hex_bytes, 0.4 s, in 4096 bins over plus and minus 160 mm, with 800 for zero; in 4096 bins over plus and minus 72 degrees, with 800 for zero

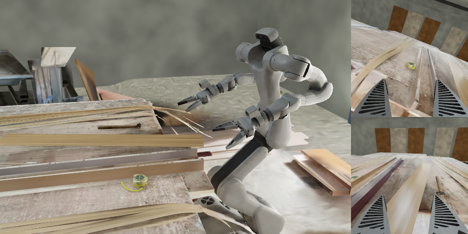R 46 634 1916, -87 37 -32, -35 -2 94, 119. L 212 630 1439, -89 34 -29, -40 -32 86, 119. Base. Camera 821, 0 34 94, 100 0 0

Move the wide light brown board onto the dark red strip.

80080080080080080002380080080080080080002986884E800
